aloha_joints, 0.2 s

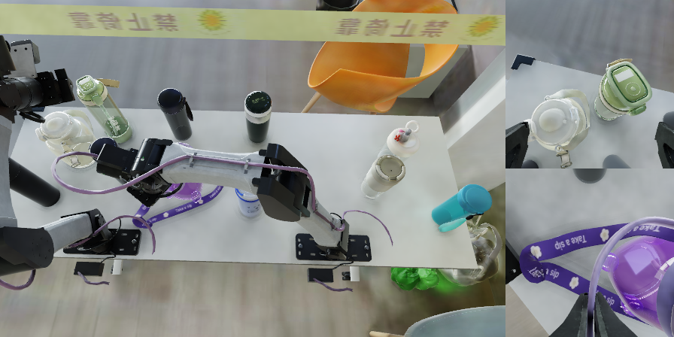R joints 79 122 111 -62 8 22, 114 157 163, 19 26 -95, 82 -57 1, 4. L joints 14 64 76 -58 0 0, 289 382 328, 67 16 -72, 24 -97 0, 89. Camera -177 -99 926, 42 1 -91, 3 -100 0
[0.242, 1.115, 1.329, -1.019, 0.000, -0.003, 1.00, 1.377, 2.126, 1.936, -1.084, 0.135, 0.388, 0.05]

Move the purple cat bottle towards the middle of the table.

[0.242, 1.115, 1.329, -1.019, 0.000, -0.003, 1.00, 1.385, 2.114, 1.906, -1.024, 0.133, 0.341, 0.00]
